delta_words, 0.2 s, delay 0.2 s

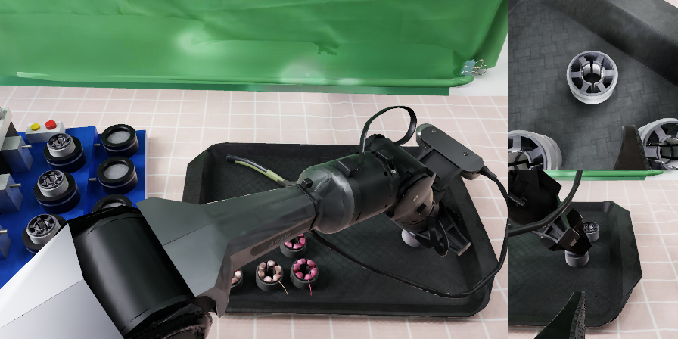R 322 383 158, -2 31 95, 100 0 2, 100. L 245 467 349, 50 79 36, 58 0 -81, 39. Camera 521, 2 73 68, 100 -2 0

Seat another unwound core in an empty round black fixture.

R tipaway 0 L left 4 up 16 away 1 tipaway 0 close 12
